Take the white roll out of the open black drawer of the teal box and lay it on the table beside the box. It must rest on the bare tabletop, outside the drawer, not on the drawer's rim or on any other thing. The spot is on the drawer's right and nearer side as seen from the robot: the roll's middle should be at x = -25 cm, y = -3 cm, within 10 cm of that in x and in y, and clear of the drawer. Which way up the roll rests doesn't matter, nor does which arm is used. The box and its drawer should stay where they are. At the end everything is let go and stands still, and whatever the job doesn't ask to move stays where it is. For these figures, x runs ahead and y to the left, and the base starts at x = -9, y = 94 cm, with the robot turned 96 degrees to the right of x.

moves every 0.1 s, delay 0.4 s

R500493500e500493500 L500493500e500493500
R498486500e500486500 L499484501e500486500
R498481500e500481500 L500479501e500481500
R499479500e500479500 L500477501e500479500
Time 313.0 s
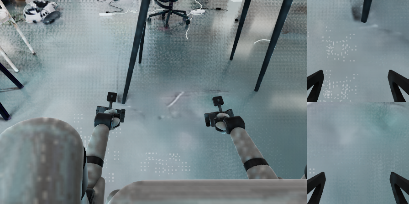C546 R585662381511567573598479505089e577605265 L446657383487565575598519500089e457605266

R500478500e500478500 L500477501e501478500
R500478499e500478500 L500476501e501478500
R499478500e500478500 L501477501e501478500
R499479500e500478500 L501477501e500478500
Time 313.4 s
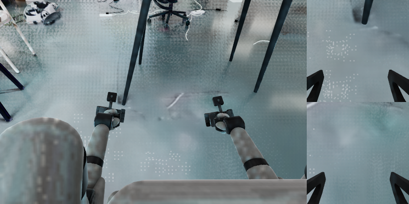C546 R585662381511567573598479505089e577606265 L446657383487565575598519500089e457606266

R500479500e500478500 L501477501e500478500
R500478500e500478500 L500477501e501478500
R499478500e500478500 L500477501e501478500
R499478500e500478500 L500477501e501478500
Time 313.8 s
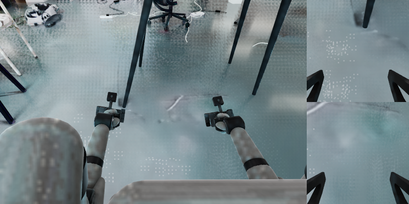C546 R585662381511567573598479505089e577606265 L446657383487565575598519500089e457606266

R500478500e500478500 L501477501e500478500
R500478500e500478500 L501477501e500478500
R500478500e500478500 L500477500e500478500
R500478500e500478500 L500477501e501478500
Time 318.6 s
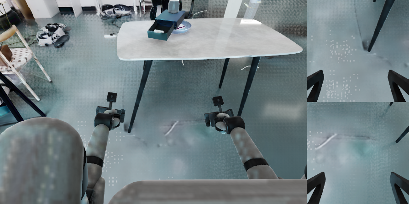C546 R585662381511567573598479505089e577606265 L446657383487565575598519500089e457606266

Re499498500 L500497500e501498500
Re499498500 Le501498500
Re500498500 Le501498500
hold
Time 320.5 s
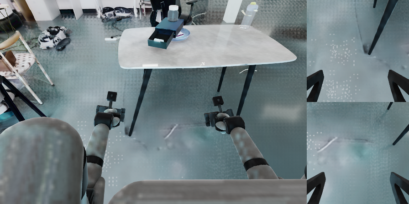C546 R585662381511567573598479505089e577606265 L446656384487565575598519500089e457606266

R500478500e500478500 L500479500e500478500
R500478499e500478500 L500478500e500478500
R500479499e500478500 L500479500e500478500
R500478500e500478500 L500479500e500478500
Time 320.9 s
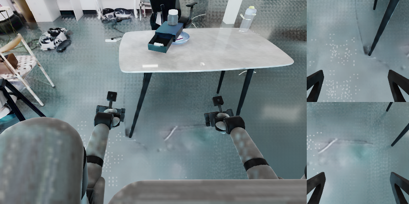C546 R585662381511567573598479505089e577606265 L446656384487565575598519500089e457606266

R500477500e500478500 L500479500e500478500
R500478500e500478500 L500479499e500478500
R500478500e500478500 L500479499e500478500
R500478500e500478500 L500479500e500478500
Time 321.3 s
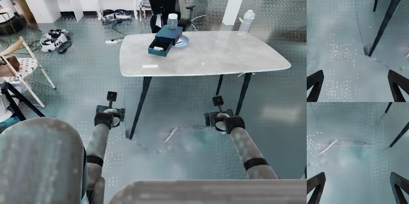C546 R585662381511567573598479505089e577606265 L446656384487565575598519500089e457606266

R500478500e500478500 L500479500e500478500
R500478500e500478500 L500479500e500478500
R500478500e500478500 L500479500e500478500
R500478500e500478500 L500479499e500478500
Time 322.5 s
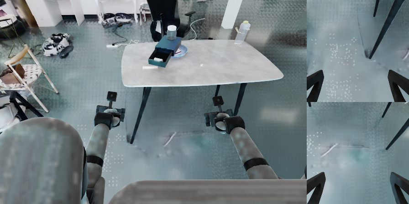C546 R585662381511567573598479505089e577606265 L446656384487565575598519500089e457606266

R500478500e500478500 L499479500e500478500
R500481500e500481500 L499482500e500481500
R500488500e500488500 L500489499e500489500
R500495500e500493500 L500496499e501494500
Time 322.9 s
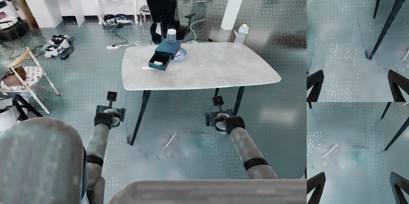C546 R585662381511567573598479505089e577606265 L446656384487565575598519500089e457606266

Re499495500 Le501495500
Re499496500 Le501496500
Re499496500 Le501496500
hold
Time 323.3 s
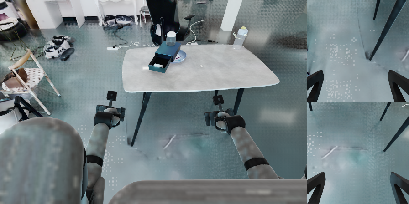C546 R585661381511567573598479504089e577606265 L446655384487565575598519500089e457606266

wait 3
L511493492494503498488
L521487484489506496488
L529481483488509495494
L530484481487510494500
L518489489493506497500
L515486494495505497500
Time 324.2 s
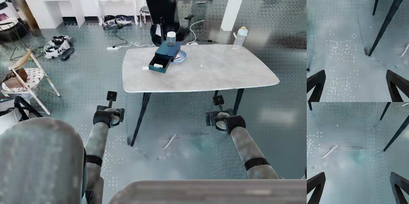C546 R585661381511567573598479504089e577606265 L448654381489569571598518498080e456605265

L517489490493505497500
L520486490493506496500
L513489497497504497500
L510492497497504498500
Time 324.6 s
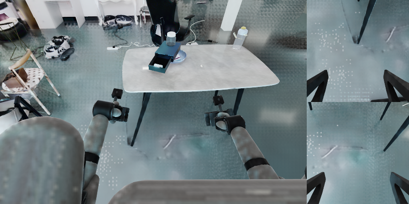C546 R585661381511567573598479505089e577606265 L457650374499580560598511487077e453604265

L511494495496504498500
L512492495496504498500
L510491498497503498500
L509493498498503498500
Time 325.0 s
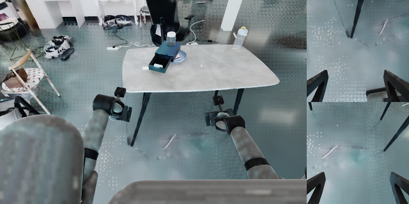C546 R585661381511567573598479505089e577606265 L462647371505584553598506481077e451603266

L509493498498503498500
L509494497498503498500
L509493497498502498500
L507495499
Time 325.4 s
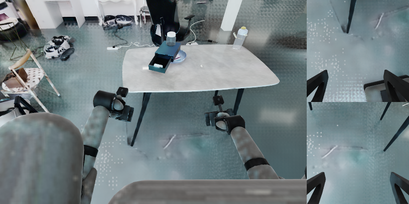C546 R585661381511568573598479505089e577606265 L465645368508587548597504477077e450602268

L505496501e496496503
L505497502e496496502
L500497502
L498498502
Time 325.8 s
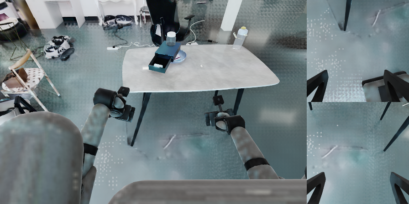C546 R585661381511568573598479505089e577606265 L466644367510589545597502475077e450601269

L499498502
L500498502
L500498502
hold
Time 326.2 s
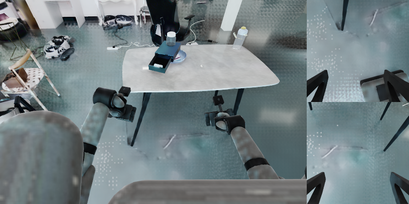C546 R585661381511568573598479505089e577606265 L468644366512589544597500474077e449600269

hold
hold
hold
B505500500
B510500498
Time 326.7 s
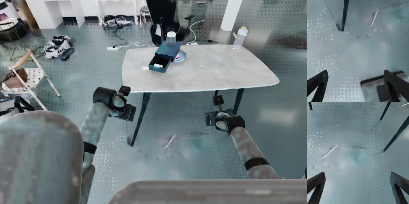C546 R585661381511568573598479505089e577606265 L468643367512589545597500474077e449600270

B515500497
B518500496
B519501496
B519501496
B519501496
B520501496
B520501496
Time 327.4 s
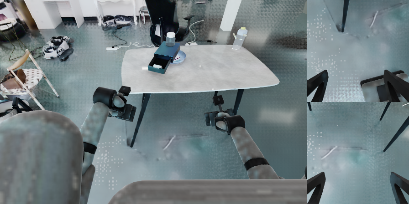C546 R585661381511568573598479505089e577606265 L468643367512589545597500474077e449600269

B520501496
B519501496
B519501496
B519501496
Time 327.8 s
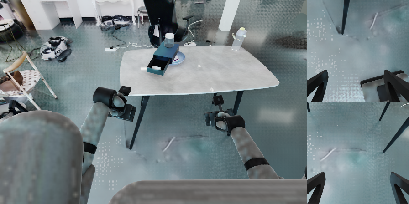C546 R585661381511568573598479505089e577606265 L468643367512589545597500474077e449600269

B519501496
B519501496
B519501496
B519501496
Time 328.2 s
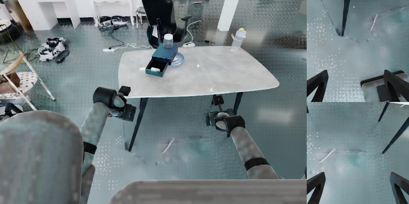C546 R585661381511568573598479505089e577606265 L468643367512589545597500474077e449600269

B519501496
B519501496
B519500496
B519500496
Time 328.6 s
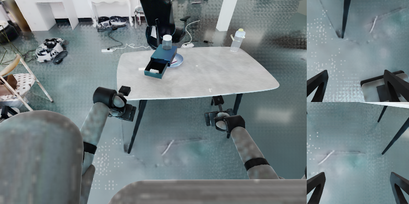C546 R585661381511568573598479505089e577606265 L468643367512589545597500474077e449600269

B519500496
B520500496
B520500496
B520500496
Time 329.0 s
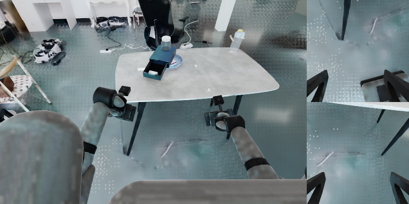C546 R585661381511568573598479505089e577606265 L468643367512589545597500474077e449600269

B519500496
B519500496
B519500496
B519499496
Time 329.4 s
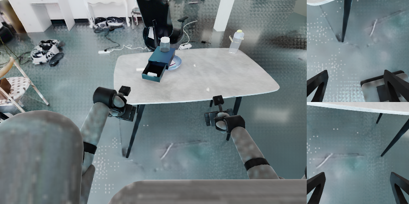C546 R585661381511568573598479505089e577606265 L468643367512589545597500474077e449600269

B519499496
B519499496
B519499496
B519500496
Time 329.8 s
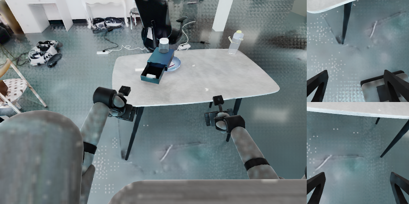C546 R585661381511568573598479505089e577606265 L468643367512589545597500474077e449600269

B520500496
B520500496
B520499496
B519499496
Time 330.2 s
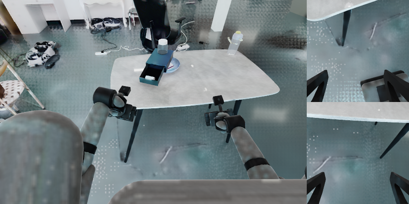C546 R585661381511568573598479505089e577606265 L468643367512589545597500474077e449600269

B519499496
B519499496
B519499496
B519499496
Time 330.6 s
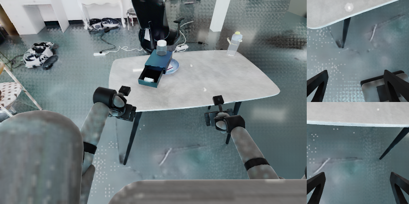C546 R585661381511568573598479505089e577606265 L468643367512589545597500474077e449600269

B519499496
B519500496
B520500496
B520500496
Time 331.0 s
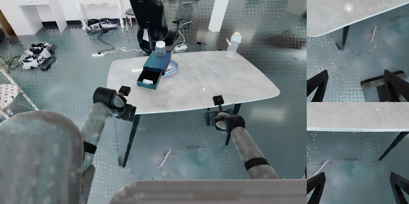C546 R585661381511568573598479505089e577606265 L468643367512589545597500474077e449600269

B520499496
B520499496
B519499496
B519499496
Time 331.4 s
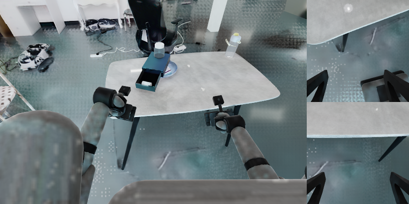C546 R585661381511568573598479505089e577606265 L468643367512589545597500474077e449600269

B519499496
B519500496
B519500496
B519500496
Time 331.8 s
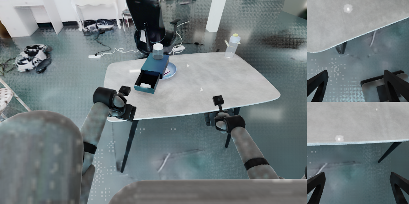C546 R585661381511568573598479505089e577606265 L468643367512589545597500474077e449600269

B519499496
B519499496
B520499496
B520499496
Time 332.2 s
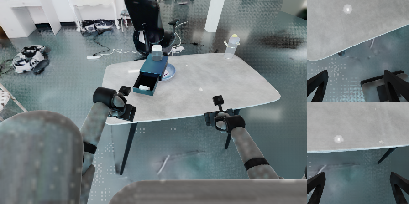C546 R585661381511568573598479505089e577606265 L468643367512589545597500474077e449600269

B520499496
B520499496
B519500496
B519500496
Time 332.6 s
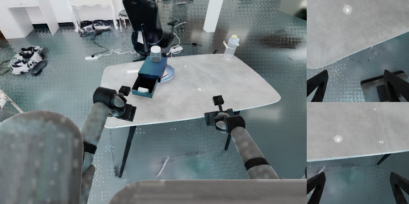C546 R585661381511568573598479505089e577606265 L468643367512589545597500474077e449600269

B519500496
B519499496
B519499496
B519499496
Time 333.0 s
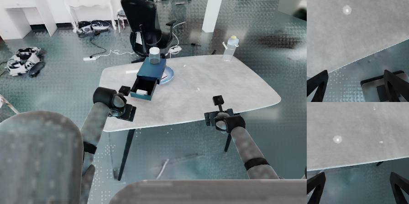C546 R585661381511568573598479505089e577606265 L468643367512589545597500474077e449600269

B519499496
B520500496
B520500496
B520500496
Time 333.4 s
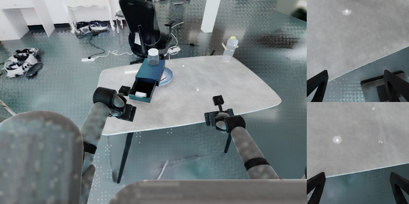C546 R585661381511568573598479505089e577606265 L468643367512589545597500474077e449600269

B520499496
B519499496
B519499496
B519499496
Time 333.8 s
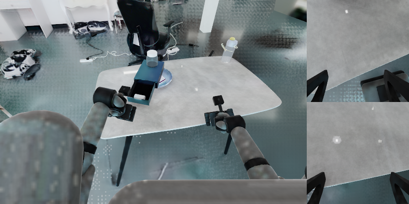C546 R585661381511568573598479505089e577606265 L468643367512589545597500474077e449600269

B519499496
B519500496
B519500496
B519500496
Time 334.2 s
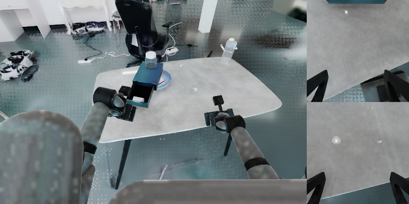C546 R585661381511568573598479505089e577606265 L468643367512589545597500474077e449600269

B520499496
B520499496
B520499496
B520499496
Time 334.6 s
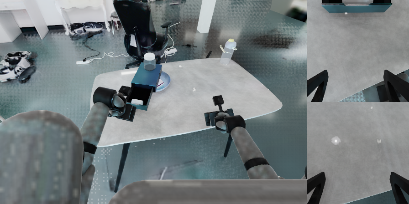C546 R585661381511568573598479505089e577606265 L468643367512589545597500474077e449600269

B519500496
B519500496
B519500496
B519499496
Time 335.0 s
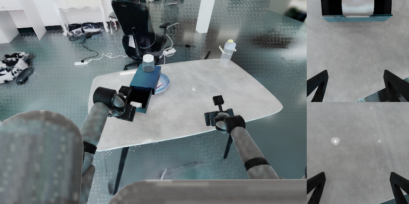C546 R585661381511568573598479505089e577606265 L468643367512589545597500474077e449600269

B519499496
B519499496
B519499496
B520499496
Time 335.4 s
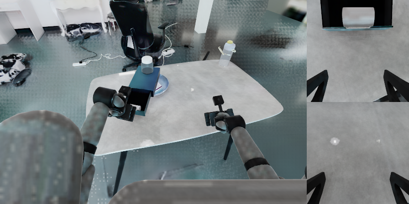C546 R585661381511568573598479505089e577606265 L468643367512589545597500474077e449600269

B520500496
B520500496
B520500496
B519499496
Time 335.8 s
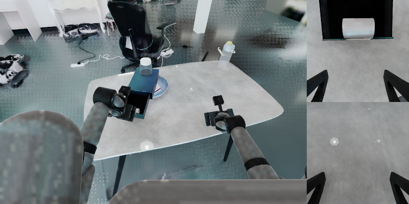C546 R585661381511568573598479505089e577606265 L468643367512589545597500474077e449600269

B519499496
B519499496
B519499496
B520500496
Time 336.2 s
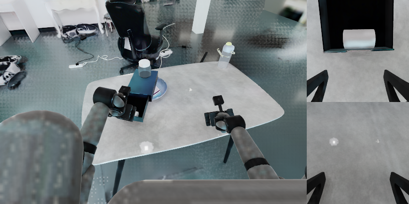C546 R585661381511568573598479505089e577606265 L468643367512589545597500474077e449600269

B515500497
B510500499
hold
hold
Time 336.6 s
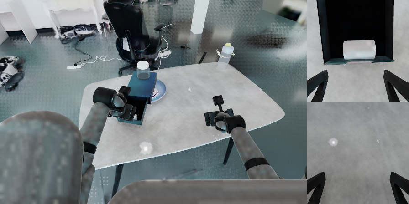C546 R585661381511568573598479505089e577606265 L468643367512589545597500474077e449600269

hold
hold
L503505505493499501500
L506511511486499503500
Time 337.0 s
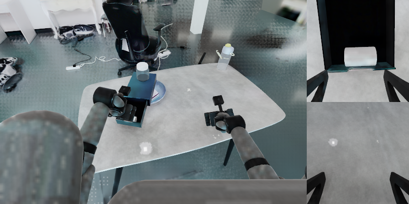C546 R585661381511568573598479505089e577606265 L468643367512589545597500474077e449600270

L509509517484498504500
L510503521486498503500
L508507514491499502500
L506509507496500501500
L505511502
